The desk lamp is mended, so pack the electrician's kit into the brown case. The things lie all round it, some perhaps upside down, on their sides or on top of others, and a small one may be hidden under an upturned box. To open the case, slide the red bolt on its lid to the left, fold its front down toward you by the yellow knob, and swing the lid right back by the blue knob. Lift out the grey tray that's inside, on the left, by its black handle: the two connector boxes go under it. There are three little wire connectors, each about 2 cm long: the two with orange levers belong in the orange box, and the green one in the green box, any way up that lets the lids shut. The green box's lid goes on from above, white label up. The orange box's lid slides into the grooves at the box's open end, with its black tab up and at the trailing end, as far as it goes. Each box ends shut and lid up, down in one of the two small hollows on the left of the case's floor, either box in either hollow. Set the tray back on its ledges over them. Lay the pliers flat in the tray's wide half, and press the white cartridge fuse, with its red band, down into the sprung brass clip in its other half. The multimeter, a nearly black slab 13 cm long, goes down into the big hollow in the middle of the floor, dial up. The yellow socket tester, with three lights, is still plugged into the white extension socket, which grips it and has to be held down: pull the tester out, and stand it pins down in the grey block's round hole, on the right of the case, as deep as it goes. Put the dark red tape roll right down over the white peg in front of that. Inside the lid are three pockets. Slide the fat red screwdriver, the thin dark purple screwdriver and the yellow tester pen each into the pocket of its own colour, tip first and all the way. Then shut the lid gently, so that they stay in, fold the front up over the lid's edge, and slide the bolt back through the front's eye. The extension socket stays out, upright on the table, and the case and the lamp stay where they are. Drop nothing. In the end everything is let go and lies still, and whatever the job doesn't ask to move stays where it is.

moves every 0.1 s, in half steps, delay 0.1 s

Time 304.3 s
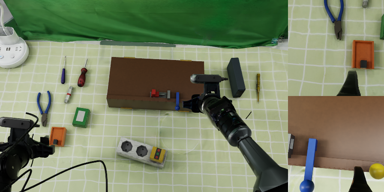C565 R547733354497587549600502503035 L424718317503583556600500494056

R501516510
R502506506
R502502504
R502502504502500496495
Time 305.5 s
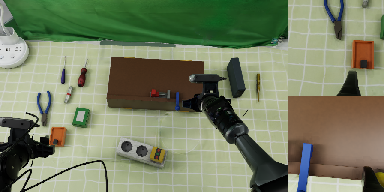C565 R547736356498587550600500503017 L424718317503583556600500494056

R500500498500500500495
R500502498500500500495
R499502474494500500506
R495504450488500501500
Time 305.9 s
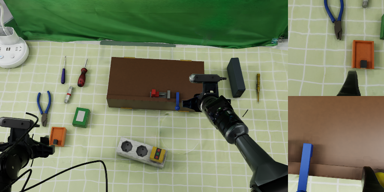C565 R547736356498587550600500503017 L424718317503583556600500494056

R498516430480500499500
R497526416476500499500
R495540414474500499500
R497552414472500498500
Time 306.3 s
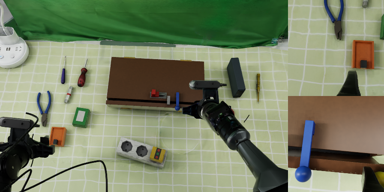C565 R547737348497589545600501504017 L424718317503583556600500494056

R498566420470502498500
R496580420466502496500
R498588434468502498500
R501594446468502498500
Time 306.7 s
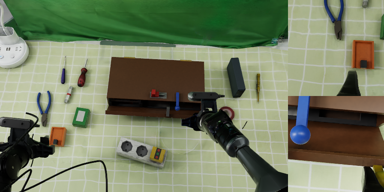C565 R546744339498594535600501504017 L424718317503583556600500494056

R500586464474500497500
R501572480480500497500
R499546490488500499500
R500524496494500500500
